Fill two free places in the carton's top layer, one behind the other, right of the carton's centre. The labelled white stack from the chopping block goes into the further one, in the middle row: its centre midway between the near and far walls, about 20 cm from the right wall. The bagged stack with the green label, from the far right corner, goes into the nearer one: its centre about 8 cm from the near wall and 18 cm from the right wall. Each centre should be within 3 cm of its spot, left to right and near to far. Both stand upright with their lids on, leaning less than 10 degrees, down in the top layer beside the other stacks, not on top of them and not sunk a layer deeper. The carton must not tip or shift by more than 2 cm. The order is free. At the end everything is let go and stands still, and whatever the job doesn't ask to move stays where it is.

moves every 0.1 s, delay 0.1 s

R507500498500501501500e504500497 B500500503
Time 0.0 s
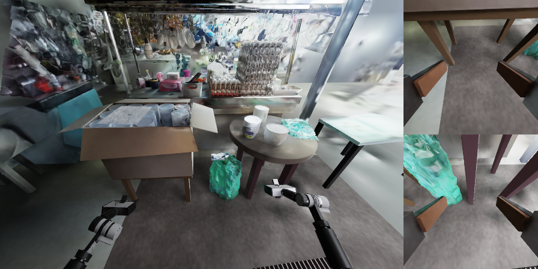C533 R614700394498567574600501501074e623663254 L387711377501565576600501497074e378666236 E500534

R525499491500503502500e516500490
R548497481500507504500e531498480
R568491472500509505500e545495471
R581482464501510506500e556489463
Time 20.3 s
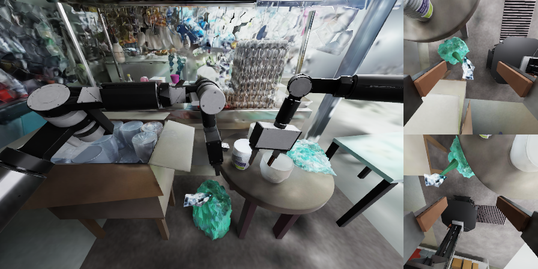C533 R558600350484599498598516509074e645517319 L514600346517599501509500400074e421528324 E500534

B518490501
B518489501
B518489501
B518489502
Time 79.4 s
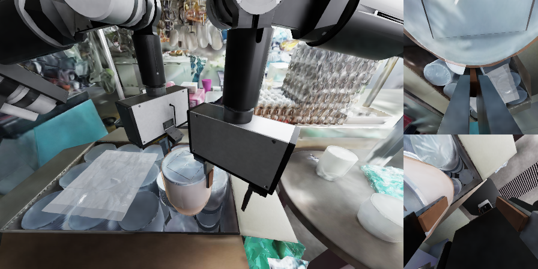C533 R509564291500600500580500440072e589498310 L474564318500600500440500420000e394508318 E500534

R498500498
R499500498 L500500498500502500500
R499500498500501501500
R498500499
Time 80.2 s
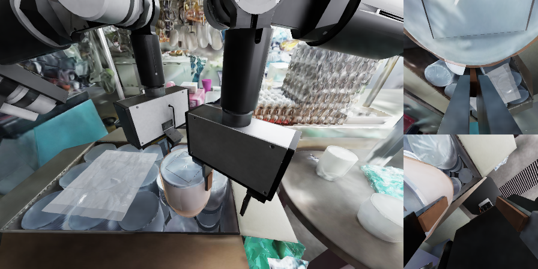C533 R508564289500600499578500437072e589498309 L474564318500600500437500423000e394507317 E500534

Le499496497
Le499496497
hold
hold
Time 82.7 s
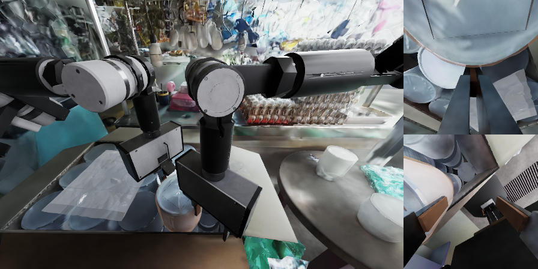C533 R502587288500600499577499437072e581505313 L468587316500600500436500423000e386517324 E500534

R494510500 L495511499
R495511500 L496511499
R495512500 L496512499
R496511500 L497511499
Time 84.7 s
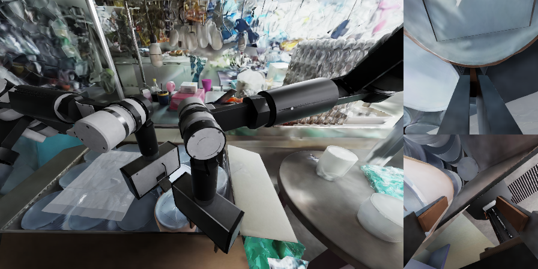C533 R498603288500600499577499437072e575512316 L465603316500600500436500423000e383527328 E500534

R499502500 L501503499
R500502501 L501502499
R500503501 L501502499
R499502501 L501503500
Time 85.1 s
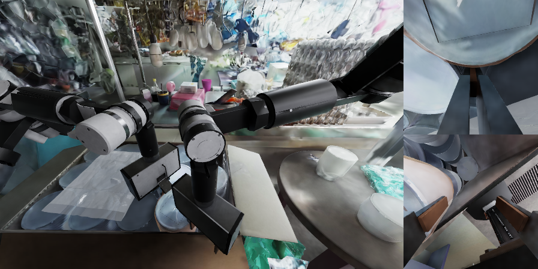C533 R499604288500600499577499437072e575512316 L465604316500600500436500423000e383528329 E500534

R499502501 L500503500
R499502500 L500502499
R500502500 L501502499
R500503501 L501503499
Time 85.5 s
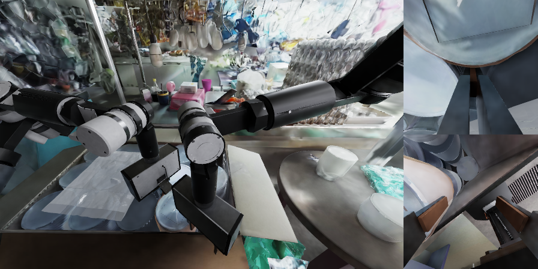C533 R498605287500600499577499437072e575513316 L465605316500600500436500423000e383528329 E500534

R499503501 L501503499
L501502500e501507503
Le501507503
hold
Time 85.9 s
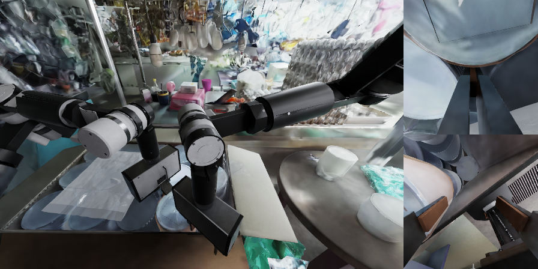C533 R498606287500600499577499437072e575513317 L465606316500600500436500423000e383530330 E500534

hold
hold
R501500499 L499500500
R503500497 L498500501
R503494498 L498494501
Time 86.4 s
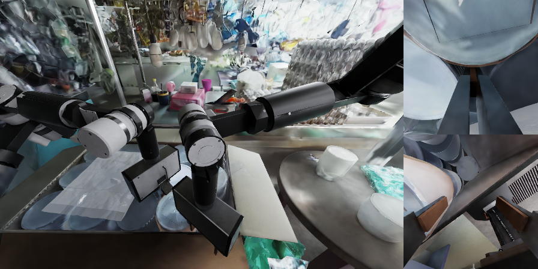C533 R499606287500600500577500436073e575513317 L465606316500600499436500423000e383530330 E500534

R501488499 L499488501
R500492500 L500493501
R500492500 L500493500
R500488500 L500488500
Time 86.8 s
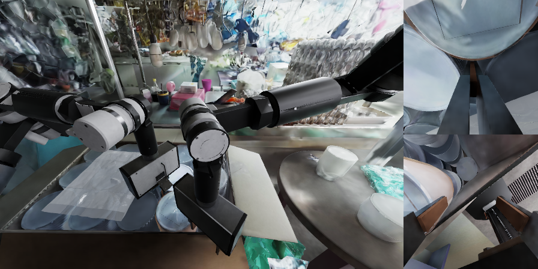C533 R499602287500600500577500436073e576511316 L464602316500600499436500423000e382528329 E500534

R500487500 L501486500
R500487500 L501486500
R499490500 L500491500
R499490500 L500491500500500500537
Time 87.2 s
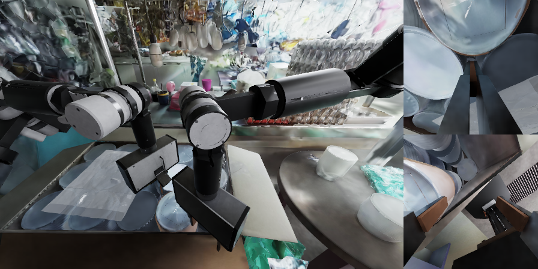C533 R499597287500600500577500436073e577509315 L464597316500600499436500423000e382525328 E500534

R500488500 L500487501500500500537
R501487499 L500486501501500500518
R501486499 L500487500
R500486500 L500487500e500499499
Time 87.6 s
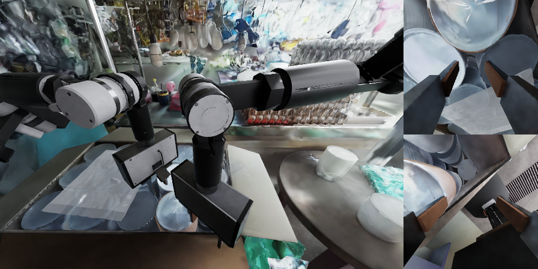C533 R500592287500600500577500436073e578507313 L464591316500600500436500423037e382523327 E500534

R500487500 L500486501e500499499
R500491499 L500492500
R500491499 L500492500500500500537
R500488500 L500487500500500500537
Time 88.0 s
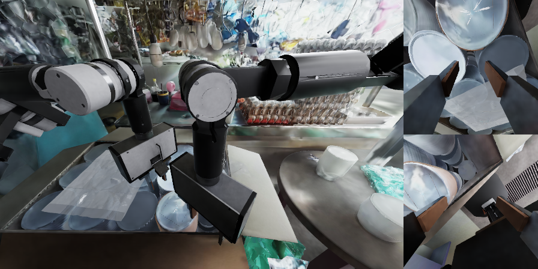C533 R500586286500600500577500436073e579504312 L464586316500600500436500423060e382521326 E500534

R500487500 L500486500500500500514
R500486499 L500487501
R500486499 L500487501
R500487500 L500486500
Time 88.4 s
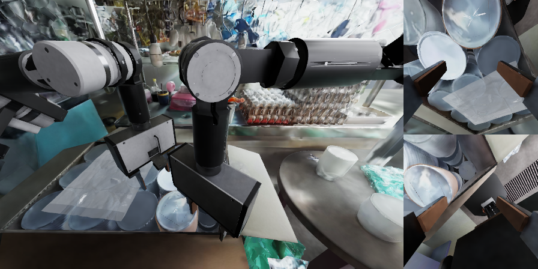C533 R500580286500600500577500436073e580502310 L464580317500600500437500423074e382518324 E500534

R500487500e503490492 L500486500
R500489500e503491493 L500490500
R500495500 L501496500
hold
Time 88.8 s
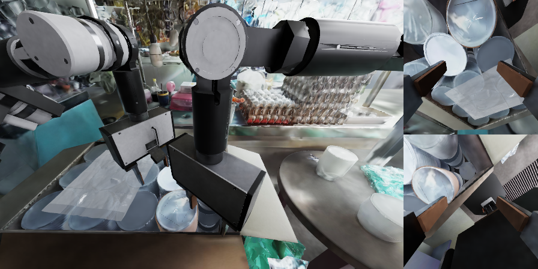C533 R500576286500600500577500436073e581500308 L464576317500600500437500423074e383516323 E500534

hold
hold
hold
hold
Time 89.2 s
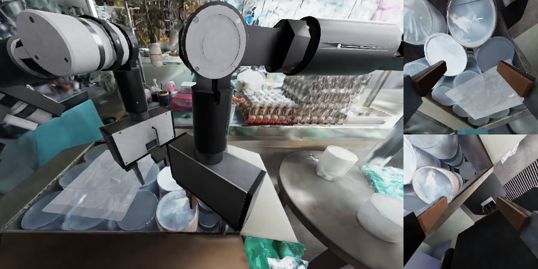C533 R500576286500600500577500436073e581499308 L464576317500600500437500423074e383516323 E500534

hold
hold
hold
hold
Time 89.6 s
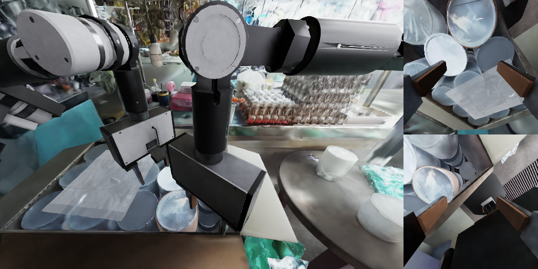C533 R500576286500600500577500436073e580499308 L464576317500600500436500423074e383516323 E500534

hold
hold
hold
hold
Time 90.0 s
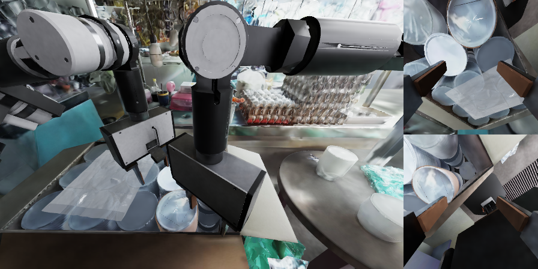C533 R500576286500600500577500436073e580499308 L464576317500600500436500423074e383516323 E500534

done
